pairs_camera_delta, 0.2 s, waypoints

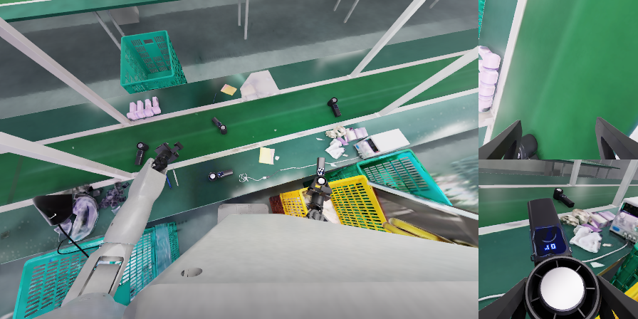R 452 121 743, 43 -78 46, 90 32 -30, 54. L -420 -68 823, -14 -46 88, 51 72 46, 61. Base. Camera 918, 1 -33 -94

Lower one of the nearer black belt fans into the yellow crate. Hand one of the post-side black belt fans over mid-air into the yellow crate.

R: position x=+16 y=+4 z=-3 rotation rx=+0.0 ry=-1.0 rz=+4.8 grip=-41 | L: position x=-35 y=-3 z=-1 rotation rx=-1.2 ry=-2.4 rz=-4.1 grip=+1 | base forward=+0 left=+0 turn_left=+0.0
